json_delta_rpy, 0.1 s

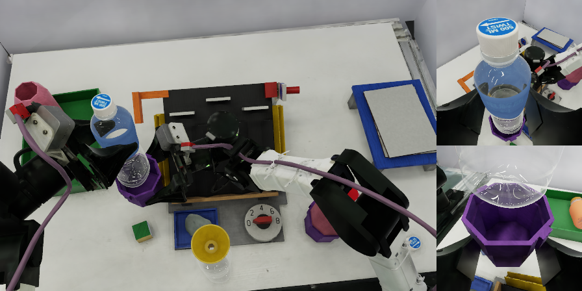R 291 175 157, -27 96 0, 96 27 0, 75. L 298 184 354, 66 -75 -5, -75 -66 5, 53. Camera 5 46 888, 43 -3 -90, -10 -99 -2

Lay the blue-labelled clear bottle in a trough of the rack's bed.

{"right": {"grip": 0.40}, "left": {"grip": 0.15}}
